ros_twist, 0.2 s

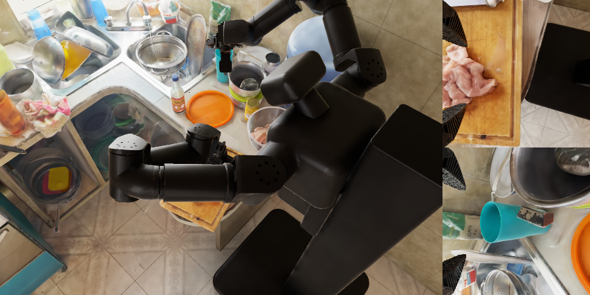R 612 -337 217, 47 -50 -73, 73 68 0, 90. L 240 142 81, -1 0 -100, -27 96 0, 81. Camera -212 580 1222, 39 -42 -82, -74 -68 0

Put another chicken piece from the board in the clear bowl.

right_twist: {linear: {x: 0.000, y: 0.000, z: 0.000}, angular: {x: 0.00, y: 0.00, z: 0.00}}
right_gripper: {position: 0.090}
left_twist: {linear: {x: 0.000, y: 0.000, z: -0.001}, angular: {x: 0.00, y: 0.00, z: 0.01}}
left_gripper: {position: 0.081}
